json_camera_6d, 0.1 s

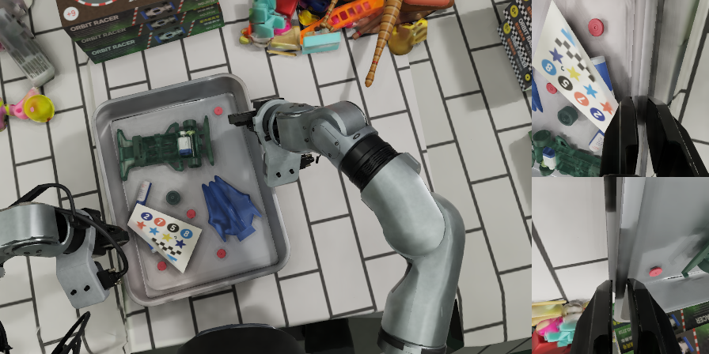R -20 -90 737, -36 -17 92, -92 21 -33, 9. L -212 91 698, 30 20 93, -93 30 23, 9. Camera 779, 0 -18 -98
{"right": {"position": [-0.020, -0.090, 0.737], "rotation": [0.136, 0.964, 0.230, -0.922, 0.208, -0.327], "gripper": 0.009}, "left": {"position": [-0.212, 0.091, 0.698], "rotation": [0.232, 0.933, -0.275, -0.926, 0.298, 0.230], "gripper": 0.009}}

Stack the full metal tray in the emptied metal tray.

{"right": {"position": [-0.025, -0.093, 0.732], "rotation": [0.138, 0.959, 0.249, -0.917, 0.219, -0.333], "gripper": 0.000}, "left": {"position": [-0.215, 0.090, 0.698], "rotation": [0.243, 0.930, -0.275, -0.921, 0.310, 0.236], "gripper": 0.000}}
